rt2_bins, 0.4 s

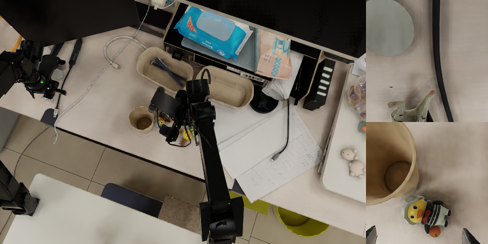R 389 -15 78, -2 58 -82, 99 -8 -8, 74. L 351 388 17, 0 1 -100, -2 -100 -1, 17. Camera 174 -139 1044, 22 7 -97, 33 -94 0

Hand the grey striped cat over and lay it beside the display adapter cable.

0 128 136 99 126 128 130 22 128 128 128 128 128 128 158
